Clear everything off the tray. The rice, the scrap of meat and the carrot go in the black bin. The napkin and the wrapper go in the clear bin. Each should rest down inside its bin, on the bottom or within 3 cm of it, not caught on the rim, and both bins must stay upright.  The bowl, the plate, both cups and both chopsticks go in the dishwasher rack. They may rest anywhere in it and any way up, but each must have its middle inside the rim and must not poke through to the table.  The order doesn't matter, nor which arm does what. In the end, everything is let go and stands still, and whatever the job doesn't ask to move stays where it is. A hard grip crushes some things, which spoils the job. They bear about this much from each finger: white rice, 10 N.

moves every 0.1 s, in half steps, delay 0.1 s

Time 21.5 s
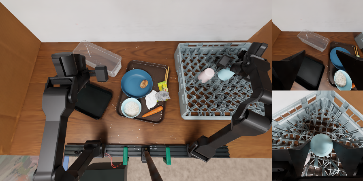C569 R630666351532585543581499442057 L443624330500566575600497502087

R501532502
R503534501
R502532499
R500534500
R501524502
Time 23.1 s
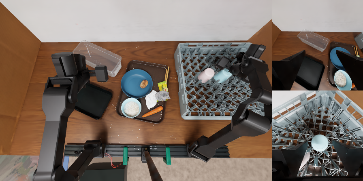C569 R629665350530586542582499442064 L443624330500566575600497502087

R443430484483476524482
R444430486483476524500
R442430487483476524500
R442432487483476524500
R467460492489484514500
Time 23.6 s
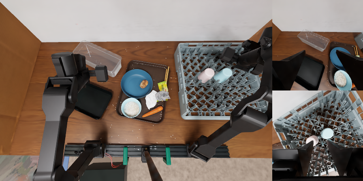C569 R615646347505594533590510458039 L443624330500566575600497502087

R490488498496494505500
hold
hold
hold
hold
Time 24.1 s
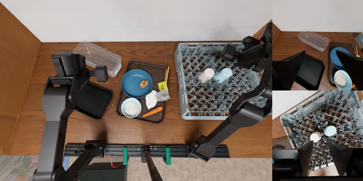C569 R612643346499596529592512463039 L443624330500566575600497502087

hold
L505504504498502501500
L519512515492510502500
L540524529487518505500
L559540542479528508500
L579556550473536509500
L597570549470544511500
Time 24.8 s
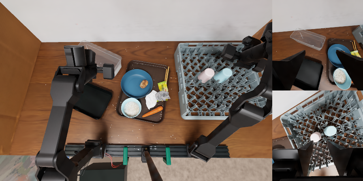C569 R612643346499596529592512463039 L452630336508574567599500487087

L611582547468548512500
L624594540466550513500
L629604529466552513500
L630610512468552512500
L625614499468550512500
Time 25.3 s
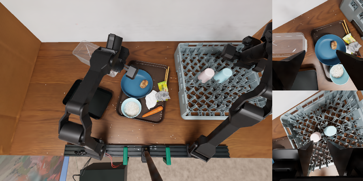C569 R612643346499596529592512462039 L482654345522591536585500447087

L614610487471546513500
L601600478474540511500
L579586475479534508500
L559564479485526505500
L533538485490514503500
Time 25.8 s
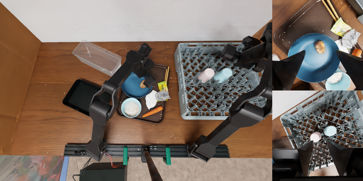C569 R612643346499596529592512462039 L507679339522597506561491422087

L513514495
L502504499
hold
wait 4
L500502500500502500470
L499508498500502500470
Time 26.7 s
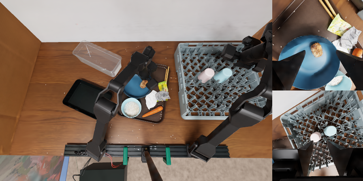C569 R612643346499596529592512462039 L510683338521598502558489419080

L497508499500500500484
L496510500500500500505
L498508501
L500510500
L497510499
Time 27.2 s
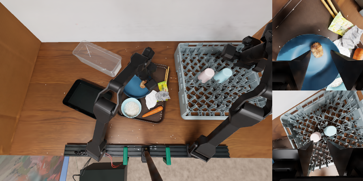C569 R612643346499596529592512462039 L509685338521598502558489419055

L496508500
L497508499
L497508499
L498508501
L498508501
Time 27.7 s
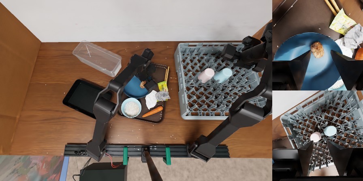C569 R612643346499596529592512462039 L509687337521598502558489419055

L496510500
L497512499
L497508499500502500500
L497510499
L497508499
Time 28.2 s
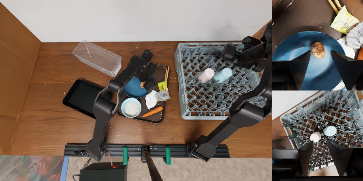C569 R612643346499596529592512462039 L508689338521598502558489419055

L499508503
L500508500
L500510500
L500512500
L501510502
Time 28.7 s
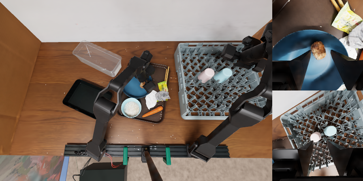C569 R612643346499596529592512462039 L508691337521598502557489419055

L500510500
L500508500
L500510500
L500512500
L500512500
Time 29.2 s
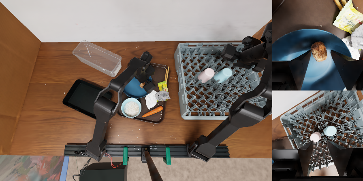C569 R612643346499596529592512462039 L508693337521598502557489419055

L500508500
L500508500
L500508500
L498510501
L500508500
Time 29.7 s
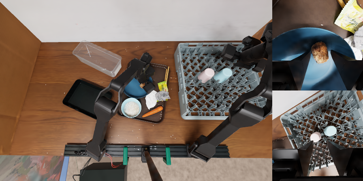C569 R612643346499596529592512462039 L508695337521598502557489419055

L501506502
L500508500
L500506500
L500506500
L500500500
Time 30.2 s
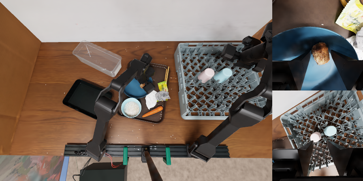C569 R612643346499596529592512462039 L508696338521598502557489419055

L500500500
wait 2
L498500501
L498498501
L500496500500500500476
L502498499500500500476
L500500500500500500486
L499500503500500500493
L500500500500500500493
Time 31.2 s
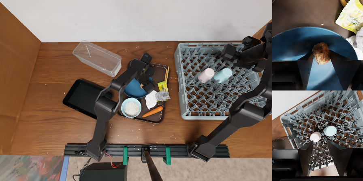C569 R612643346499596529592512462039 L508696338521598502557489419038

L500498500502500499493
L498452496
L498406496
L472390481500484500490
L446406460499470498490
